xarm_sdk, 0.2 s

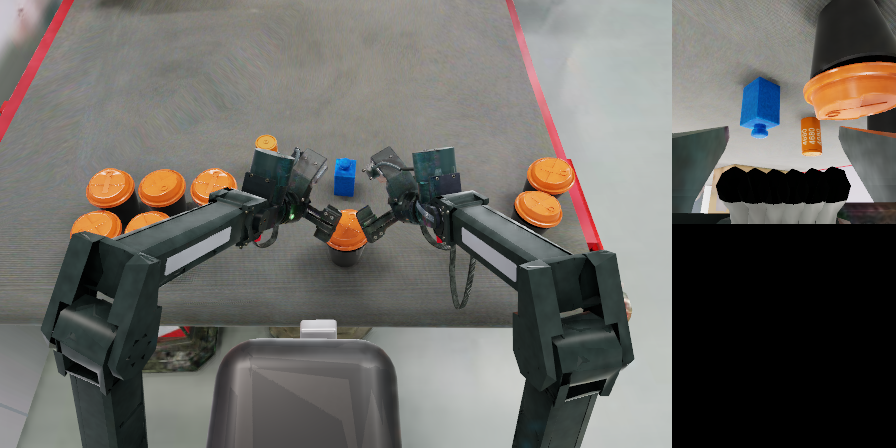R 493 -85 136, 55 44 -71, -62 78 -1, 87. L 490 40 136, 58 -40 -71, 57 82 0, 87. Camera -17 -1 842, 55 0 -84, 2 -100 2
right.set_servo_cartesian([493.2, -84.9, 135.6, -179.5, 44.9, -141.0])
right.set_gripper_position(842)
left.set_servo_cartesian([489.6, 40.4, 135.6, -179.8, 45.1, 145.3])
left.set_gripper_position(842)

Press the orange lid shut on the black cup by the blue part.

right.set_servo_cartesian([495.4, -84.0, 121.1, -179.9, 44.7, -140.7])
right.set_gripper_position(848)
left.set_servo_cartesian([490.7, 35.4, 121.5, -180.3, 44.7, 143.0])
left.set_gripper_position(850)
